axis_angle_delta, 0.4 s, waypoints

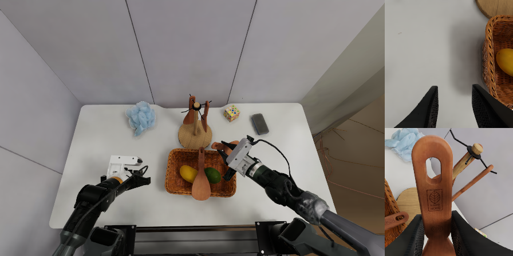R 277 -88 261, 71 56 -43, 70 -49 52, 25. L 209 225 200, 49 -18 -85, -10 -98 15, 34. Camera 20 33 915, 46 -2 -89, -3 -100 1

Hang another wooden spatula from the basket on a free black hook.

right position: 6.8 0.9 0.0; rotation: 0.83 0.24 -0.51 32.0; gripper: 0.0
left gripper: 3.4
